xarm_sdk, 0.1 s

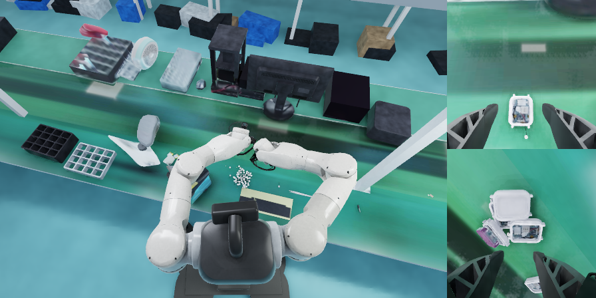R 508 -191 67, 46 -9 -88, -44 84 -32, 36. L 600 -108 64, 53 -20 -82, -35 -94 0, 51. Camera -110 26 1211, 49 -2 -87, -7 -100 -2
right.set_servo_cartesian([508.4, -191.1, 67.2, -160.2, 20.4, -145.0])
right.set_gripper_position(370)
left.set_servo_cartesian([600.4, -107.7, 63.5, -179.9, -34.6, -20.6])
left.set_gripper_position(526)

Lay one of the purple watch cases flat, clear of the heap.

right.set_servo_cartesian([508.3, -191.2, 67.2, -160.1, 20.5, -145.0])
right.set_gripper_position(384)
left.set_servo_cartesian([600.3, -107.7, 63.5, -179.9, -34.6, -20.6])
left.set_gripper_position(538)
